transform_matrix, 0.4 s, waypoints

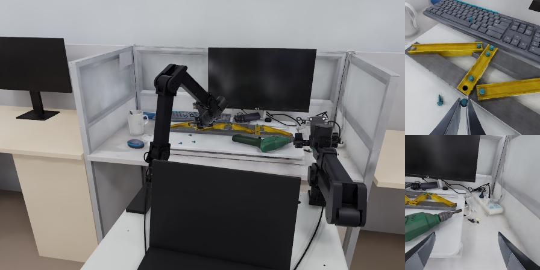R 243 -293 111, 99 2 -11, 3 -99 11, 88. L 400 222 49, 63 47 -62, 62 -79 3, 9. Camera -964 -97 593, 90 20 -39, 22 -98 1
right matrix: 0.109 0.028 0.994 0.243 0.111 -0.994 0.016 -0.293 0.988 0.108 -0.112 0.111; gripper: 0.088
left matrix: 0.471 0.618 0.629 0.400 0.405 -0.785 0.468 0.222 0.784 0.034 -0.620 0.049; gripper: 0.009

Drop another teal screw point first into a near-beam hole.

right matrix: 0.109 0.027 0.994 0.243 0.111 -0.994 0.015 -0.293 0.988 0.108 -0.111 0.111
left matrix: 0.458 0.614 0.642 0.403 0.367 -0.789 0.493 0.222 0.810 0.010 -0.587 0.054; gripper: 0.000
